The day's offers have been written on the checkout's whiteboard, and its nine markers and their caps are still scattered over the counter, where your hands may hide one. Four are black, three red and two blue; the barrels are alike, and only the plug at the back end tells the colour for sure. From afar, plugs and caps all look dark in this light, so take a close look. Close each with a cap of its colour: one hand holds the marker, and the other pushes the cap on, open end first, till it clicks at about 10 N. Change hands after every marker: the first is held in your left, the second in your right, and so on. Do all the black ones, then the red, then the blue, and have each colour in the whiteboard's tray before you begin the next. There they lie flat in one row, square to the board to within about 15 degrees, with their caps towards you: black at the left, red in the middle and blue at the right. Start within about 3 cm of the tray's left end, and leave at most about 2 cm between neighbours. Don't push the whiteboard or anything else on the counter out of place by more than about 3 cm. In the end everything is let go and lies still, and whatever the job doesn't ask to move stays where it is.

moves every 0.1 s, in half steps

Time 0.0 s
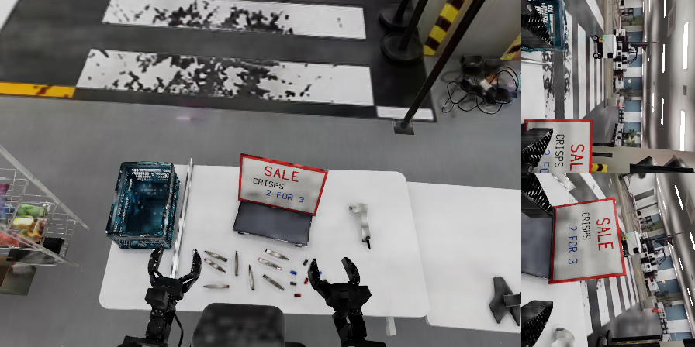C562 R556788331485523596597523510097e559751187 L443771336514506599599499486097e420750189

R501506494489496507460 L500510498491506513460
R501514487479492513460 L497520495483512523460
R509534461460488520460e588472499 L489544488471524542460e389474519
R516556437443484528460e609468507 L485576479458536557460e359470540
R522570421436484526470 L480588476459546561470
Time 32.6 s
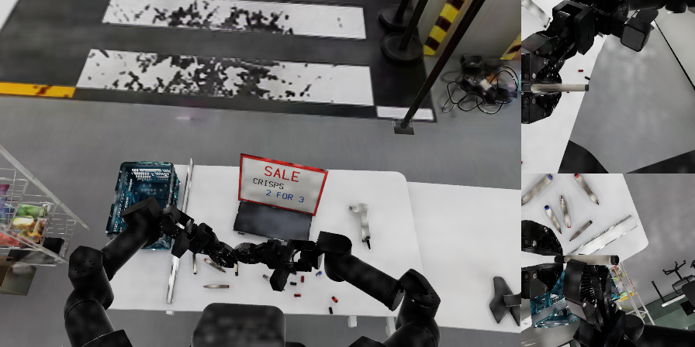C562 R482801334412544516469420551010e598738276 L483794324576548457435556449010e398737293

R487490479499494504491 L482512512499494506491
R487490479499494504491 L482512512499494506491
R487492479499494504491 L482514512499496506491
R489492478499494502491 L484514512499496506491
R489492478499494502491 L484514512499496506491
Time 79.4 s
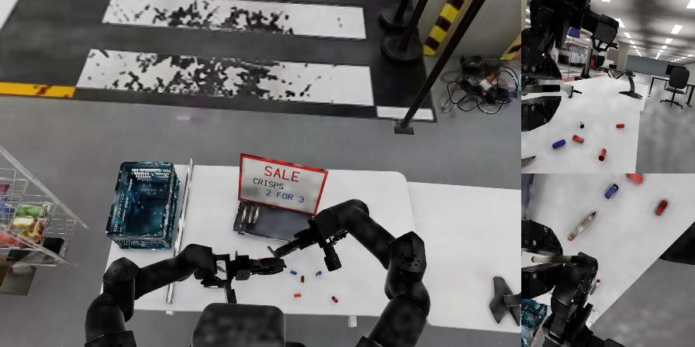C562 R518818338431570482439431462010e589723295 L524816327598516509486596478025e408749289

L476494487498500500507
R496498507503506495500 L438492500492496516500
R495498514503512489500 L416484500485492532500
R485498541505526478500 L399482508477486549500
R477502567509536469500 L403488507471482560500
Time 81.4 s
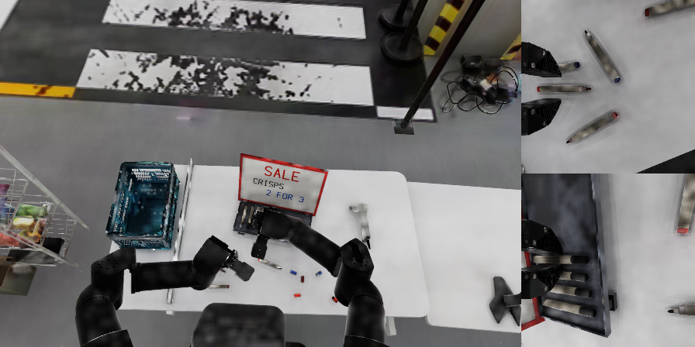C562 R506837381493590543404482521010e562741297 L462837336486599509448501415029e405741294

L496502499
hold
hold
R500500500500500500514 L498510499
L497520497
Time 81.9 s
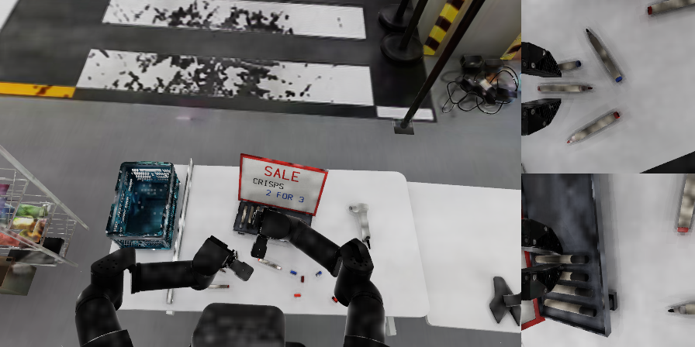C562 R505837381493590543404482521016e563740297 L462839336485598509448500414029e405741294

R501486496 L499534496
R502472493500500500495 L501544498
R518440463500498498492 L500536498
R534416436499496496493 L500522500
R552434407497494497500 L502510501
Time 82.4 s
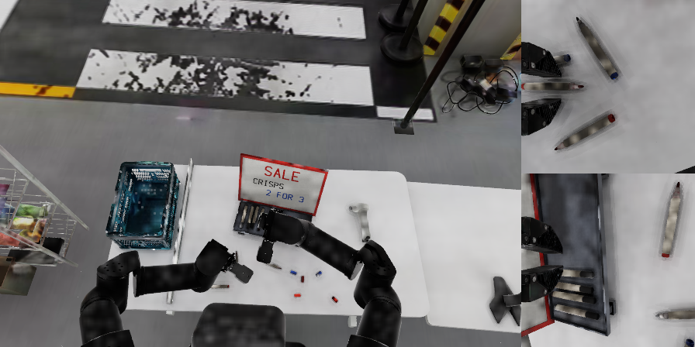C562 R513825371496591542403486521015e577738293 L462846335485598509448500414029e407744293

R563464384495492495500
R574492373494492493500
R574504373494492493500
R578522372492494494500
R577532376492494494500
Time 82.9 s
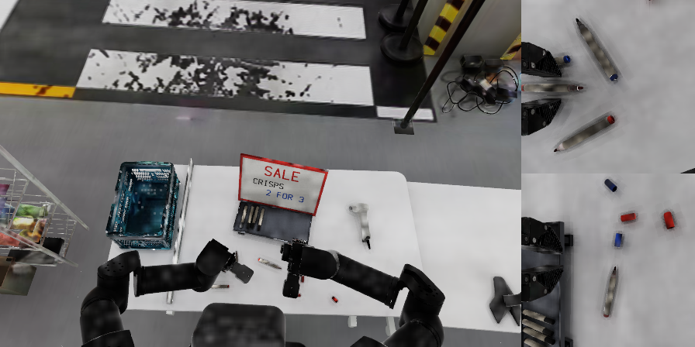C562 R531824345500592538402493517015e599735277 L462846336485598509448500414029e408744293

R568548391494494493500
R559560403494494493500e534502438
R534554436493496496500e513512462
R514544466495498497500
R502520493
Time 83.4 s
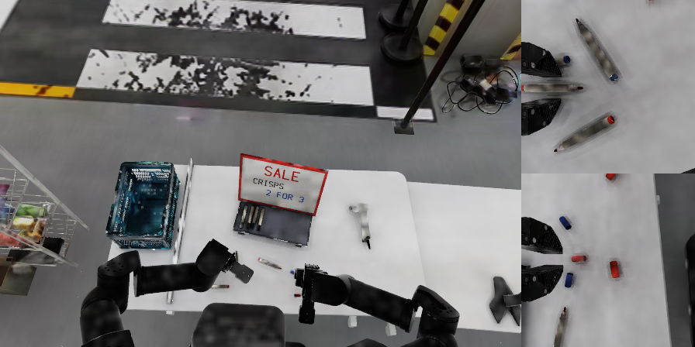C562 R544837326504594534401499513015e606735266 L462846336485598509448500414029e408744293

R501508494
hold
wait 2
R499506496500498500508
R498516492498496500508
R499532488498498499506
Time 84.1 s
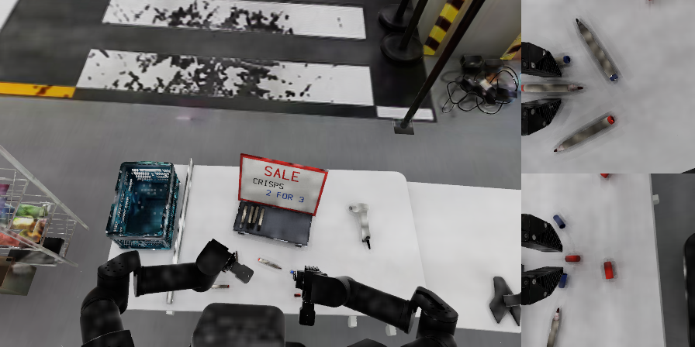C562 R544839325503594534401499511021e606736265 L462846336485598509448500414029e408744293

R499542488
R500536490
R502524493
R502510500
R500504498
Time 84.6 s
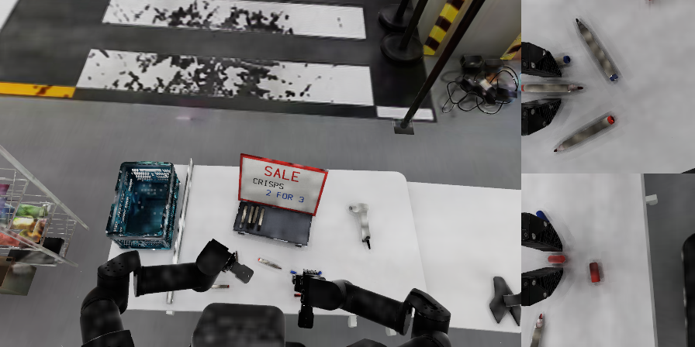C562 R544845324504594534401500511022e604739265 L462846336485598509448500414029e408744293

hold
hold
R501502498500500500478 L500500498499500502471
R501504498500500500478 L500500498499500502471
R500504500500500500486 L497502495498500500480
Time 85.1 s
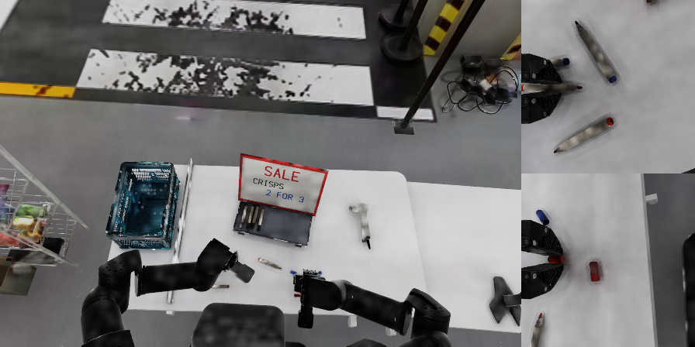C562 R543845324503594534401500511010e604739265 L462846336485598509448500414010e408744293

R502504500500500500491 L495500497498500500491
R501488498500500500491 L497484497498500500491
R503470497500500500491 L497470497500500502491
R482426494492496516491 L524430513505510478491
R464390494486492534491 L546402522506522455491
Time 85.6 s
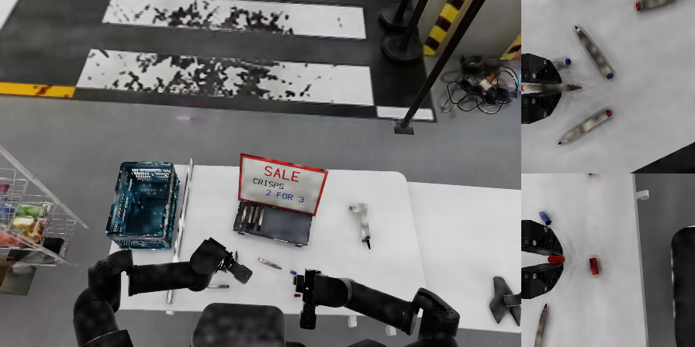C562 R541837320495596528401492510010e607735265 L465838335495599509444505417010e402742292

R430386498480488552491 L579416537514530437491
R400404485473486566491 L612446539517536426491
R391432491469484569491 L615478524519536427491
R395456499466484566491 L606490528524532428491
R413482521468488557491e435550563 L590498499521528435491
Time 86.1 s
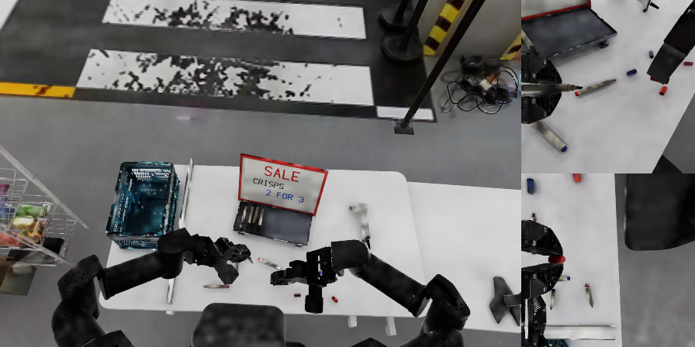C562 R515818315442581500419442507010e608729270 L492827341557581516440554441010e391739286

R431502539472490548491e413556574 L575496486523524443491
R467512541485496524491 L542496478513514468491e513528485
R492514537 L511500477502504491491e498516482
R501504520 L502492493
R499500504 L502492501
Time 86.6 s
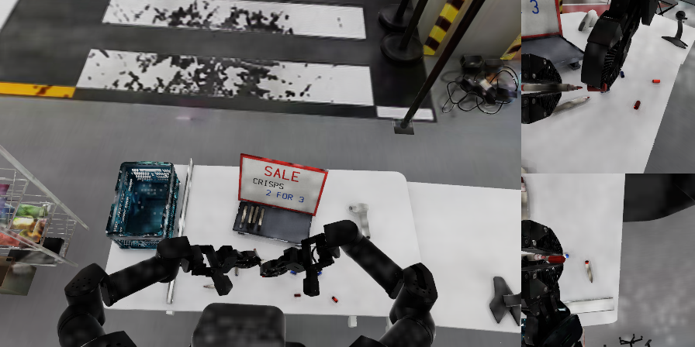C562 R506820322427567488432428511010e595737281 L502826336578561515452574453010e393744283

L499494506
L499494506
L499496506
L501496504
hold
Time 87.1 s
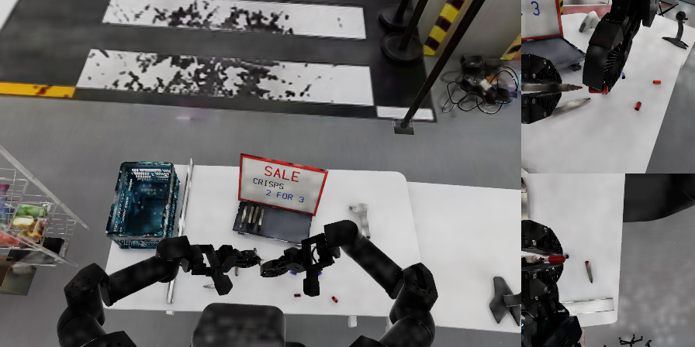C562 R506820322427567488432428511010e595737281 L502826337578561516452574453010e393744283

hold
hold
hold
R499498506
R501500512499500502491
R500504516
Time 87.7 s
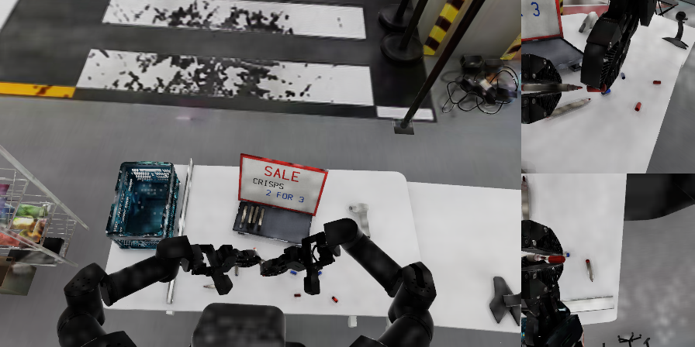C562 R506819323426566487433427511010e594736282 L502826337578561516452574453010e393744283

R499508515
R495508520
R492510525
R488514536
R488518542
